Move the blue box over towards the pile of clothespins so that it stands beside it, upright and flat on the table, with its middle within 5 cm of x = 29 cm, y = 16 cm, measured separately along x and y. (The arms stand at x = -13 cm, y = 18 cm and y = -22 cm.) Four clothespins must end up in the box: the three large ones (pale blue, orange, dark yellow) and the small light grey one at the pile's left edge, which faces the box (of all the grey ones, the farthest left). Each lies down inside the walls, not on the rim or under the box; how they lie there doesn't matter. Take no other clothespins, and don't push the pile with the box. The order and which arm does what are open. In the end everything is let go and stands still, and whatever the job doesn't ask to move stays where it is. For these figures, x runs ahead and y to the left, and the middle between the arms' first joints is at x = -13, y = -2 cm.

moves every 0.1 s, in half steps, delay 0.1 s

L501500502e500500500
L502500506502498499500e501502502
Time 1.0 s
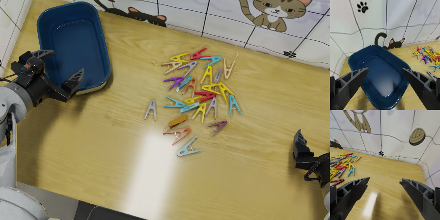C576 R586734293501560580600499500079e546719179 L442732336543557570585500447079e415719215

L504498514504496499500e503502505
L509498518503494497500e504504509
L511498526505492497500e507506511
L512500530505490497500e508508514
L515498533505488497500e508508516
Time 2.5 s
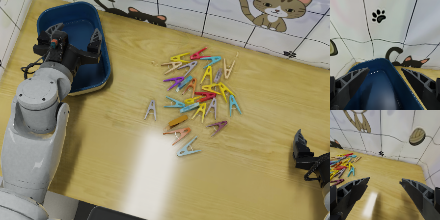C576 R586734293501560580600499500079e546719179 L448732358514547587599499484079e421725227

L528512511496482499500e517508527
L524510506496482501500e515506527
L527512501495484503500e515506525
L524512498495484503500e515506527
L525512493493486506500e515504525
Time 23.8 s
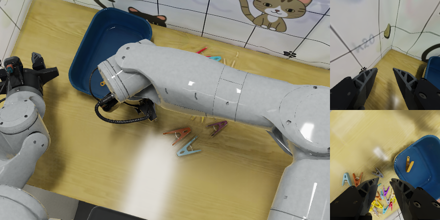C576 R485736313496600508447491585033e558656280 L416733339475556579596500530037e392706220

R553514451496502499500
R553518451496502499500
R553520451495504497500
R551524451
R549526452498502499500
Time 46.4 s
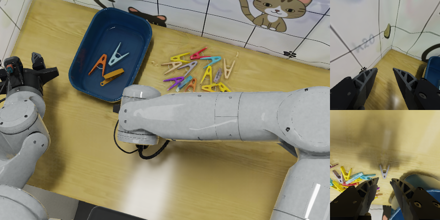C576 R490749311503596528401499513033e558655280 L416733339475556579596500530037e392706220

hold
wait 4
R501518504499498498500
R504536507
R504546509497498497500
R504546509
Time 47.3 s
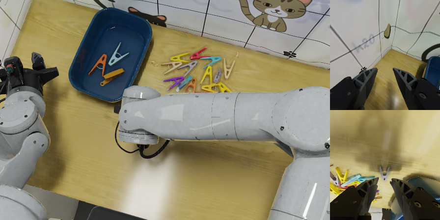C576 R490754312503596528401500511033e557657280 L416733339475556579596500530037e392706220

R502536508
R503526503
R501512502500500500466
R500504500500500500466
R500500500500500500480
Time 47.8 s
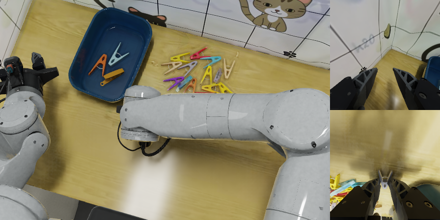C576 R490761314504596527401501511019e555661281 L416733339475556579596500530037e392706220

R500500500500500500482
R500500500500500500482
R500500500500500500482
R499486496
R498472492
R497448488
R498432486
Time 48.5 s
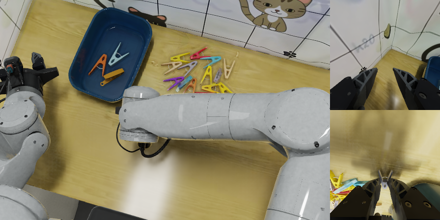C576 R490757312504596527401501511018e556659281 L416733339475556579596500530037e392706220

R498454492e515486496
R498482501e510502497
hold
hold
hold
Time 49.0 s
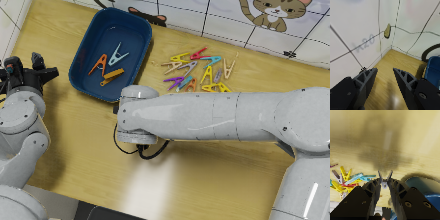C576 R490750311504596527401501511018e558656280 L416733339475556579596500530037e392706220

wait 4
R493472504501500502490
R486442508503500503490
R475436531506498507490
R469448547506498509490
R468462560508500508490
R464470561508500508490
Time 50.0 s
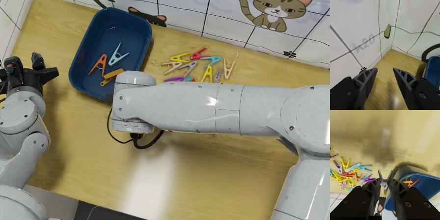C576 R485739317499595530401496510018e558652280 L416733339475556579596500530037e392706220

R465480563506500509490
R463484565506500509490
R465492565506500509490
R465496563506498509490
R465502563506500509490
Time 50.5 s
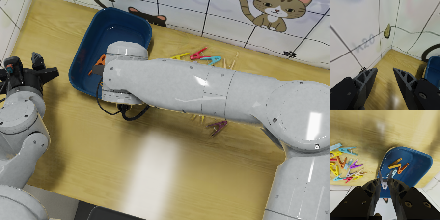C576 R476735333492593535401488508018e552653282 L416733339475556579596500530037e392706220

R465504563506500509490
R466512560506498509490
R467516562506500509490
R470526558506500509490
R471530557506500509490e461542502
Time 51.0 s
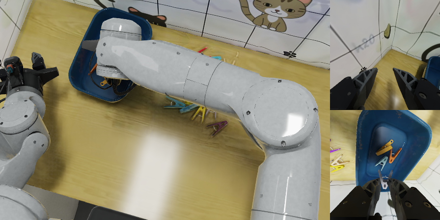C576 R467737349484590541402480506018e544658283 L416733339475556579596500530037e392706220

R477538547504500507490e465544499
R478538535502500508490
R487526520503500505490
R493526514
R493528512
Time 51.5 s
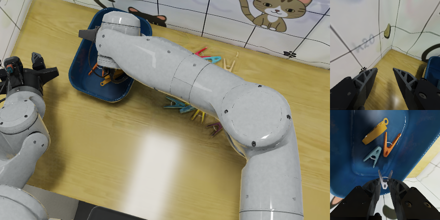C576 R463744359478587545404474504018e537665283 L416733339475556579596500530037e392706220

R492526510501500502490
R495516505
R499514502
R496514501
R496514501
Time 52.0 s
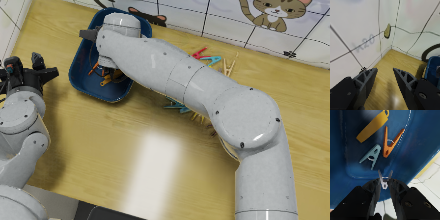C576 R462749361477586545404473504018e534669282 L416733339475556579596500530037e392706220

R498514501
R499512502e497518497
R498510501e497518497
R496510499498500501514
R498508501500500500513
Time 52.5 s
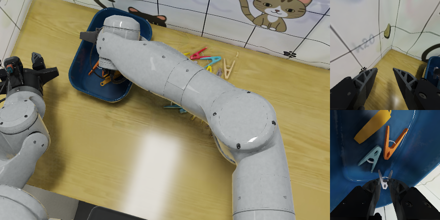C576 R462752361478587545404473504018e533671282 L416733339475556579596500530037e392706220

R496504501500500500510
R496502501
hold
hold
hold
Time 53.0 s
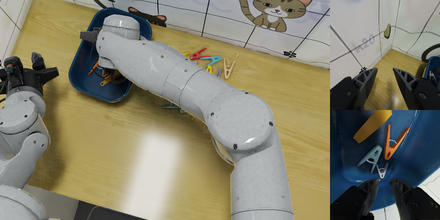C576 R462752362478587545404473504029e532672282 L416733339475556579596500530037e392706220

hold
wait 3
R501482498
R503462495502500501500
R510432489
R518416481
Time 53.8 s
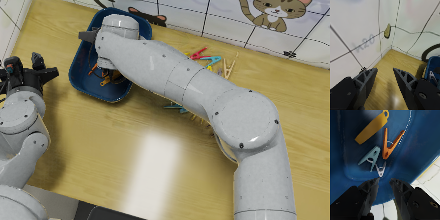C576 R462748360477587545404473504029e535669282 L416733339475556579596500530037e392706220

R521410476502500501524
R524412473502500499524
R519426478502500499537e543478497
R512438489502500501526e530488496
R504468493501500502513
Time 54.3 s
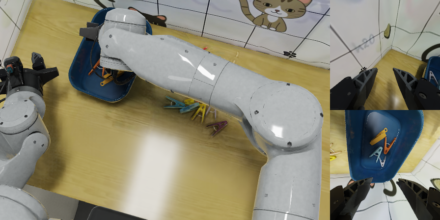C576 R466729354478586545404473504070e546661283 L416733339475556579596500530037e392706220

R502486499
R502496501
R502496501
R502496501
R502496501
R501496502
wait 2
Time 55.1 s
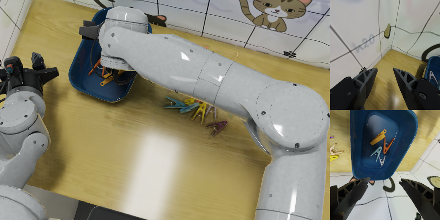C576 R467726353478586545404473504077e548660282 L416733339475556579596500530038e392706220

hold
hold
hold
hold
hold
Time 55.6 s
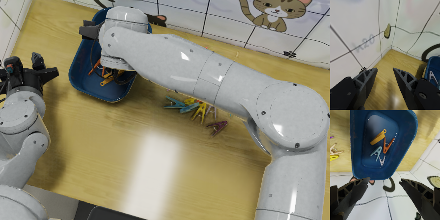C576 R467726353478586545404473504077e548660282 L416733339475556579596500530038e392706220

hold
hold
hold
hold
hold
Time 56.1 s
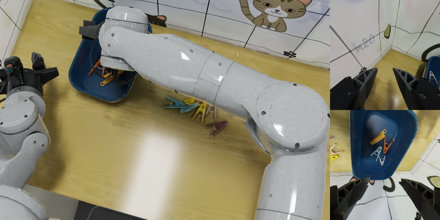C576 R467726353478586545404473504077e548660282 L416733339475556579596500530038e392706220

done
